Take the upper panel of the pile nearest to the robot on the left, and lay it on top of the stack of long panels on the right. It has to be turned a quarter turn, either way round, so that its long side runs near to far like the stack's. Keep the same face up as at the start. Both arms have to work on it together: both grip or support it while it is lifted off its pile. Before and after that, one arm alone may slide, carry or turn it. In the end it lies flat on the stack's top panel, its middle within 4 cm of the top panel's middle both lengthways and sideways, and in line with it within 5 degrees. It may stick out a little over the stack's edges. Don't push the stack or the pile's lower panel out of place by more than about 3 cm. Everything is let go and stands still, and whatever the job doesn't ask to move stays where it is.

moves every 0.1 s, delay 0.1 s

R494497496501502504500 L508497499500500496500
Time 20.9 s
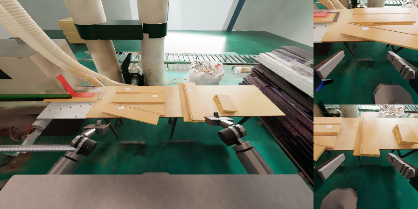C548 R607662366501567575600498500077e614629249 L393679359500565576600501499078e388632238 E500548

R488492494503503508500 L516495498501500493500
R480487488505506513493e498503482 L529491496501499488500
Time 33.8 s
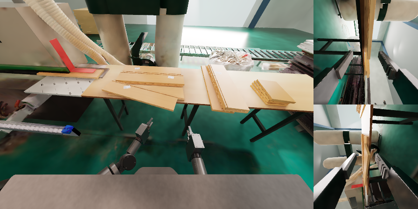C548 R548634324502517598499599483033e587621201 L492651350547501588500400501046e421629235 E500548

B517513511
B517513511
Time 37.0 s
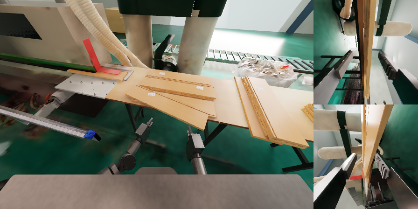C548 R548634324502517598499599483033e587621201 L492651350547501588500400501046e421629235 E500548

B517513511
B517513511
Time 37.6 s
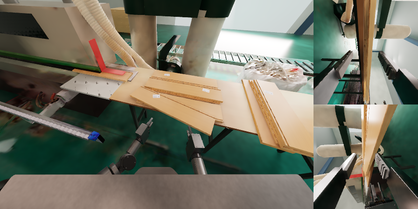C548 R548634324502517598499599483033e587621201 L492651350547501588500400501046e421629235 E500548

B516513511
B516513511
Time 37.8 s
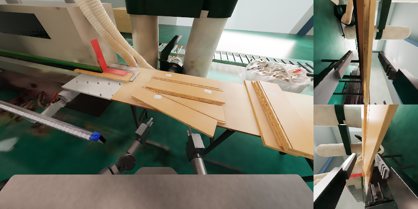C548 R548634324502517598499599483033e587621201 L492651350547501588500400501046e421629235 E500548

B517513511
B517513511
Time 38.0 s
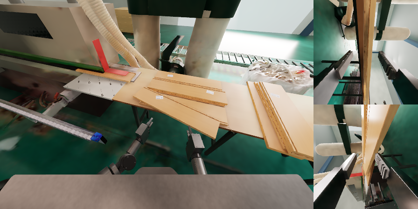C548 R548634324502517598499599483033e587621201 L492651350547501588500400501046e421629235 E500548

B517513511
B517513511
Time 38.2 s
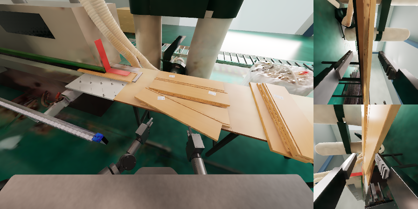C548 R548634324502517598499599483033e587621201 L492651350547501588500400501046e421629235 E500548

B516513511
B516513511
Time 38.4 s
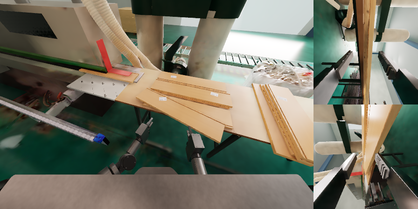C548 R548634324502517598499599483033e587621201 L492651350547501588500400501046e421629235 E500548

B516513511
B516513511
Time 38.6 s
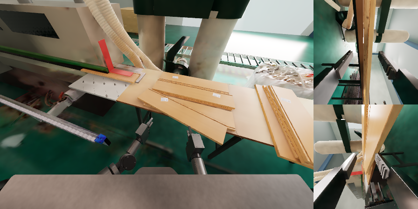C548 R548634324502517598499599483033e587621201 L492651350547501588500400501046e421629235 E500548

B517513511
B517513511
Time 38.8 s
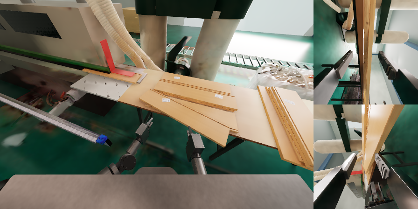C548 R548634324502517598499599483033e587621201 L492651350547501588500400501046e421629235 E500548

B517513512
B517513511
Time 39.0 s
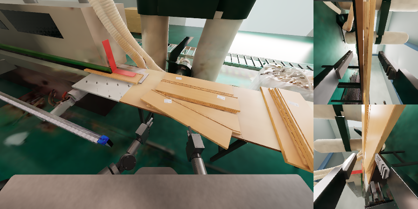C548 R548634324502517598499599483033e587621201 L492651350547501588500400501046e421629235 E500548

B516512511
B516512511
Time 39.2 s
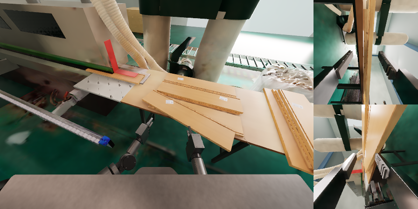C548 R548634324502517598499599483033e587621201 L492651350547501588500400501046e421629235 E500548

B516512511
B513509509
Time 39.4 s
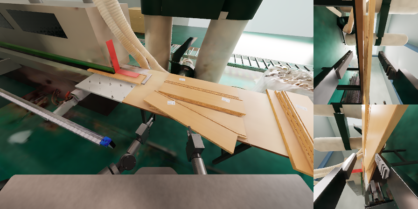C548 R548634324502517598499599483033e587621201 L492651350547501588500400501046e421629235 E500548

B509507506
B505504503
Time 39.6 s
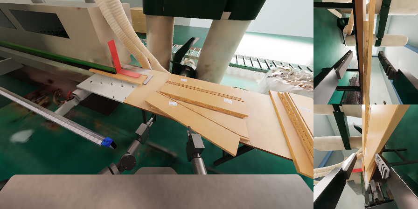C548 R548634324502517598499599483033e587621201 L492651350547501588500400501046e421629235 E500548

hold
hold
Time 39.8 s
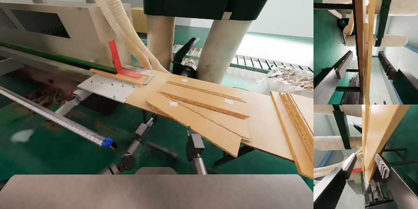C548 R548634324502517598499599483033e587621201 L492651350547501588500400501046e421629235 E500548

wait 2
R505506500502500499495 L503498501
R509511500505500499495 L507496501
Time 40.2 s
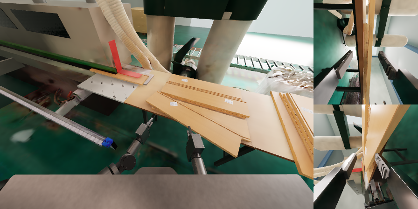C548 R548634324502517599499599483032e588621202 L492651350547501588500400501046e421629235 E500548

R510520501509499499500e536516525 L511493502501500500494
R511527502511499499500e537517534 L514490503501500499494
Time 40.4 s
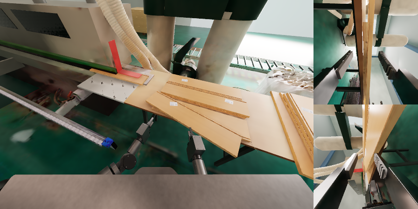C548 R551638324502512599498599488030e593623205 L494650350547501588500400501044e422629236 E500548

R508523502509500498500 L512491503
R503517502506500498500 L508494503
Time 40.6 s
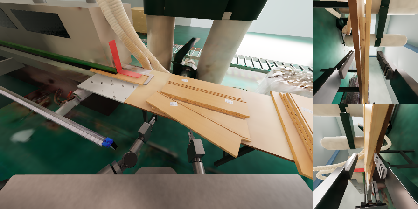C548 R553645325502503600499600497029e600627212 L497647351547500588500400500041e422629238 E500548

R501508502503500499500 L504498501
R500501501
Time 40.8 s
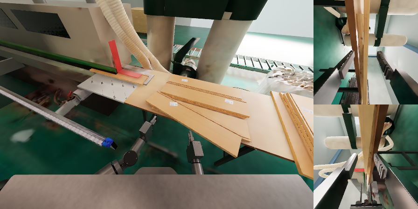C548 R553647325502500600500600500029e601627214 L498646352547500588499400500041e422629239 E500548

hold
hold
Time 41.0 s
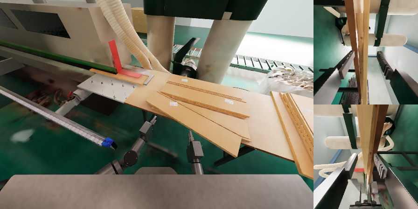C548 R553647325502500600500600500029e601628215 L498646352547500588499400500040e422629239 E500548

hold
R501499508500502500500
R503498517500505500500
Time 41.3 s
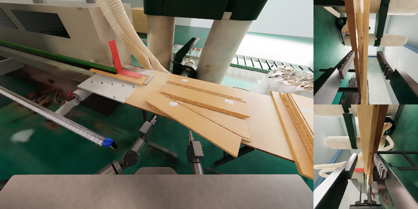C548 R553647326503500600500600500029e600628215 L499646352547500588499400500040e422629239 E500548

R504498522500506500500
R504499525500507500500
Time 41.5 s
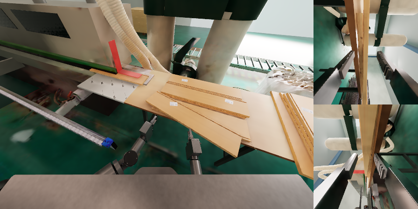C548 R553646330506500600500600500029e597628218 L499646352547500588499400500040e422629239 E500548

R504500523500506500500e489503526
R503500519500505500500e494503525
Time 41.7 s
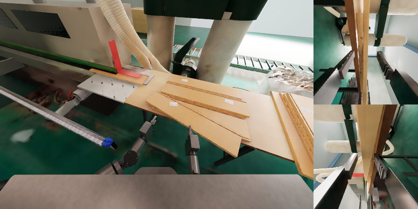C548 R555646336513500599500600500029e594629224 L499646352547500588499400500040e422629239 E500548

R502500511500503500471
R500499503500501500471
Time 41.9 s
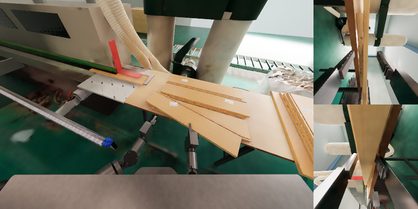C548 R556647339516500599500600499018e593629227 L499646352547500588499400500040e422629239 E500548

R500500500500500500483
R500501500500500500483
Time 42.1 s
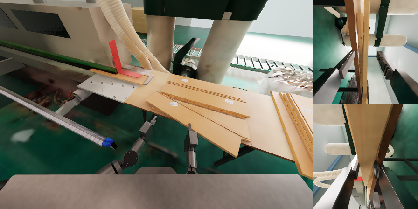C548 R556647339516501599500600499018e592629227 L499646352547500588499400500040e422629239 E500548

R500501500500500500483
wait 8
R500498500
R500496500
R502498500500496500490
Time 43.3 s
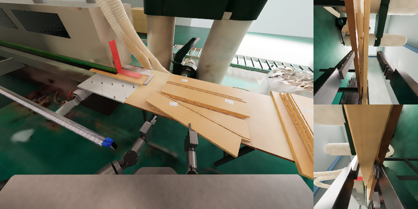C548 R556646339516501599500600499018e593629227 L499646352547500588499400500040e422629239 E500548

R504499501500493499490
R507500501500491499490e534502502
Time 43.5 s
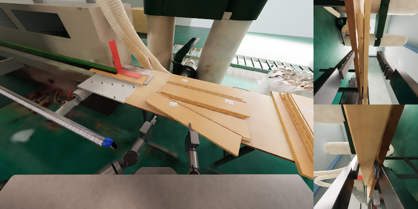C548 R556646339512501599500600499018e596629227 L499646352547500588499400500040e422629239 E500548

R507500500500489499490e540501503
R508500501500489500490
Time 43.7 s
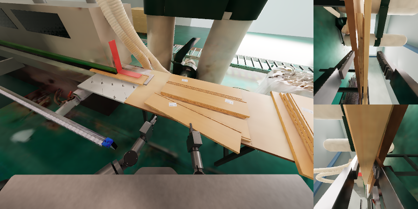C548 R557646339504501600500600499018e603630227 L499646352547500588499400500040e422629239 E500548

R508500501501489499490
R507500501501490499490
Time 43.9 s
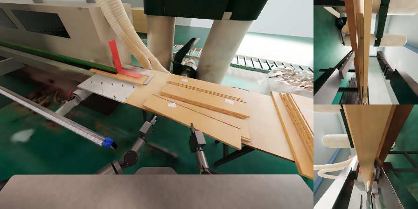C548 R559646339496501600500600499018e611629227 L499646352547500588499400500040e422629239 E500548

R506500501500491499490
R503499500500495499490
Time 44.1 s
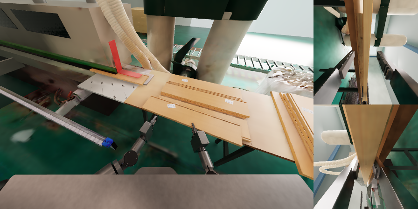C548 R561646340486501599500600499018e619628228 L499646352547500588499400500040e422629239 E500548

hold
hold
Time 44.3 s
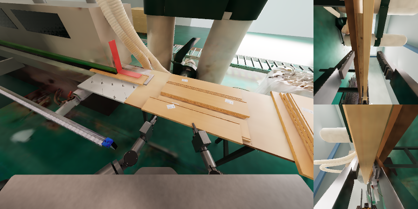C548 R561646339485501599500600499018e621628228 L499646352547500588499400500040e422629239 E500548

hold
L504499508500500500491
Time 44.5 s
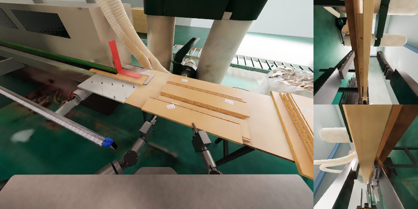C548 R561646339485501599500600499018e621628228 L499646352547500588499400500040e422629240 E500548

L508497515500500500491
L509497520500500500495
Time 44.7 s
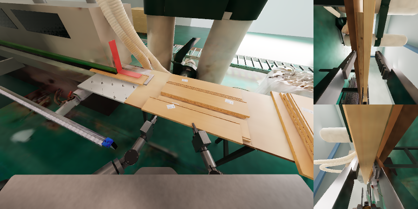C548 R561646339485501599500600499018e621628228 L500646354547500588499400500033e422628243 E500548

L510499523
L508498522
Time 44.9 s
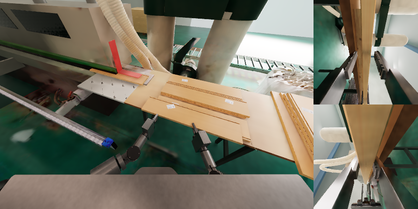C548 R561646339485501599500600499018e621628228 L503646359547500588500400500030e422627251 E500548

L507498519
L504499510501500500470
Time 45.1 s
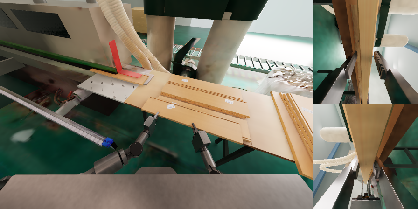C548 R561646339485501599500600499018e621628228 L504646363547500588499400500030e423625257 E500548

L501498503501500500470
L500499500500500500483
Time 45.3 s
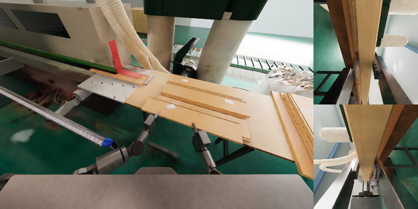C548 R561646339485501599501600499018e621628228 L504646364547500588499400500018e423624259 E500548

L500499500500500500482
L500500500500500500482
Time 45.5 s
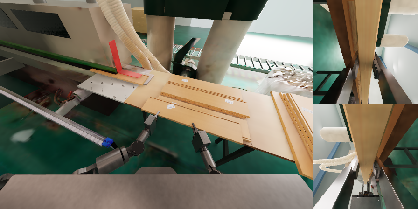C548 R561646339485501599501600499018e621628228 L504646364547500588499400500018e423624259 E500548

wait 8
R500495500 L500494500
R500489500 L500488500
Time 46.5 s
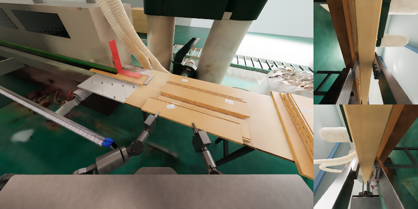C548 R561645339485501599501600499018e621628228 L504645364547500588499400500018e423624259 E500548

R500480500 L500481500
R500473500 L500474500e495504495
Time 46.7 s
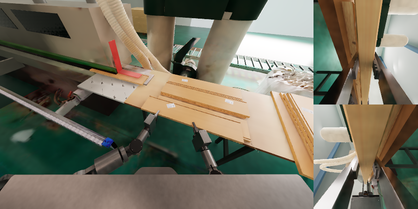C548 R561641339485501599501600499018e621628226 L504641364547500588499400500018e422625257 E500548

R500472500 L500472499e495503497
R500472500 L500472499
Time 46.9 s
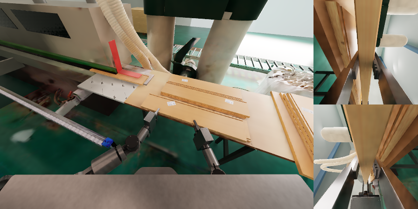C548 R561634339485501599501600499018e620628225 L504634364547500588500400500018e422626256 E500548

R499479500 L500479500
R499486500 L501486500e488499515
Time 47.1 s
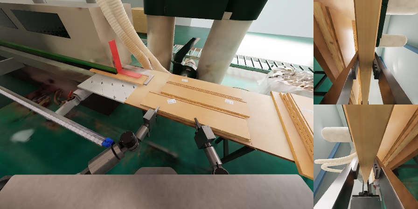C548 R560629340485501599501600499018e619628223 L504629364547500588500400500018e420626257 E500548

R500493500 L501493500e489499514
hold
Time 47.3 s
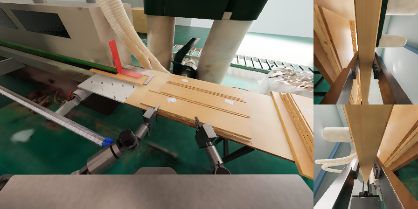C548 R561627340485501599501600499018e619628223 L504627364547500588499400501018e419626259 E500548

hold
hold
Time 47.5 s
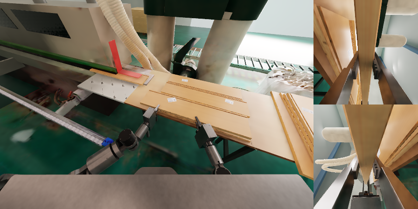C548 R561627340485501599501600499018e619628223 L504627364547500588499400501018e418626259 E500548

R500498500 L500498499500500500533
R500496500 L500496499500500500533
R500493500 L500494500500500500519e492498512
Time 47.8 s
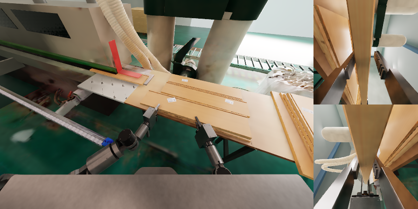C548 R560627339485501599502600499018e619628222 L505626364547500588499400500051e418626260 E500548

R500491500 L500492501e491498514
R505494503500502501490 L496495494
